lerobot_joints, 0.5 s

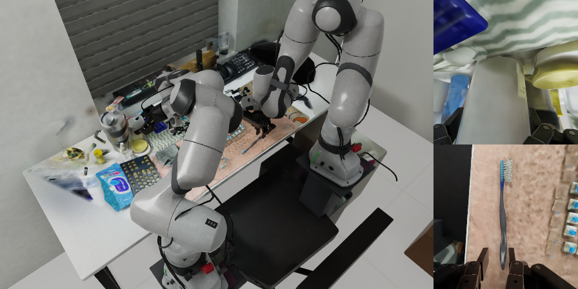R joints 22 8 -1 -168 3 173 -81, 282 -259 48, -6 -2 -100, 99 13 -7, 29. L joints -61 60 35 -93 40 132 52, 657 166 71, 46 71 -53, -84 55 0, 80. Camera -364 530 1176, 49 -40 -77, -63 -78 0
{"right_j1.pos": 21.8, "right_j2.pos": 8.4, "right_j3.pos": -1.2, "right_j4.pos": -168.4, "right_j5.pos": 2.6, "right_j6.pos": 172.8, "right_j7.pos": -80.5, "right_grip.pos": 33, "left_j1.pos": -60.9, "left_j2.pos": 59.9, "left_j3.pos": 34.6, "left_j4.pos": -93.2, "left_j5.pos": 39.6, "left_j6.pos": 132.4, "left_j7.pos": 51.7, "left_grip.pos": 91}

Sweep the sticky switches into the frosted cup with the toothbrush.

{"right_j1.pos": 19.0, "right_j2.pos": 13.7, "right_j3.pos": 1.5, "right_j4.pos": -166.3, "right_j5.pos": 4.1, "right_j6.pos": 175.7, "right_j7.pos": -81.6, "right_grip.pos": 34, "left_j1.pos": -63.3, "left_j2.pos": 52.3, "left_j3.pos": 35.3, "left_j4.pos": -96.8, "left_j5.pos": 40.9, "left_j6.pos": 128.8, "left_j7.pos": 54.1, "left_grip.pos": 45}
